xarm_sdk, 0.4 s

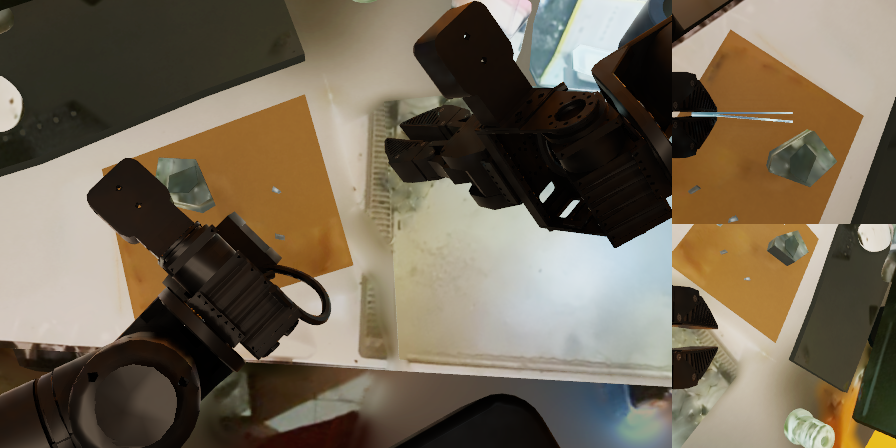R 396 -169 104, 54 20 -82, 35 -94 0, 17. L 381 48 23, 24 8 -97, 34 -94 0, 4. Camera 174 23 750, 27 -14 -95, -46 -89 0
right.set_servo_cartesian([396.3, -168.8, 103.7, 179.8, -35.2, 20.3])
right.set_gripper_position(136)
left.set_servo_cartesian([380.9, 48.4, 23.4, 179.8, -14.6, 19.9])
left.set_gripper_position(31)

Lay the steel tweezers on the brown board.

right.set_gripper_position(125)
left.set_servo_cartesian([381.9, 47.9, 22.3, 179.8, -15.0, 19.7])
left.set_gripper_position(0)
